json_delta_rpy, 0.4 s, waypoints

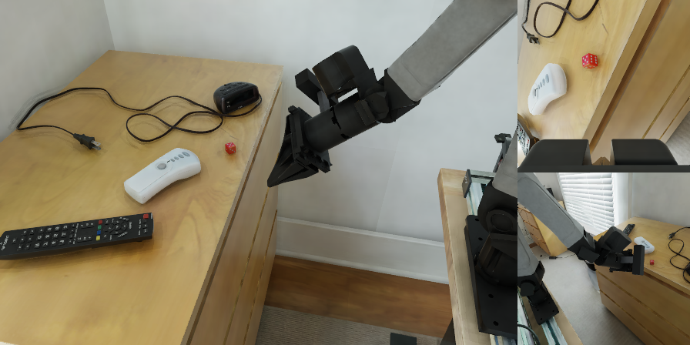R 338 -90 16, 77 2 -64, -57 -43 -70, 0. Camera 224 441 476, 20 -75 -63, -97 -25 0

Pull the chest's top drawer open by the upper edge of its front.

{"arm": {"position": {"x": 17.6, "y": -7.6, "z": -29.3}, "rotation": {"roll": 11.7, "pitch": -1.9, "yaw": -7.8}}}
